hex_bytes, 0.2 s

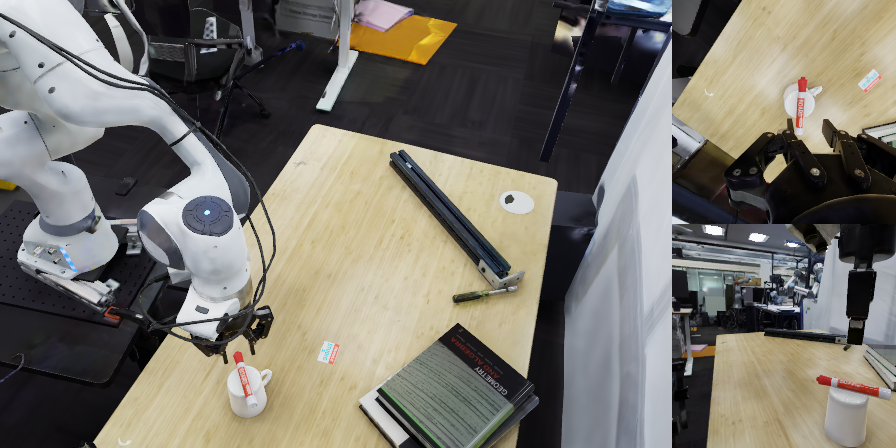R -175 874 541, 0 100 0, 93 0 37, 45. Camera 1061, 0 71 70, 100 0 0

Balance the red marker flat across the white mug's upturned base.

done
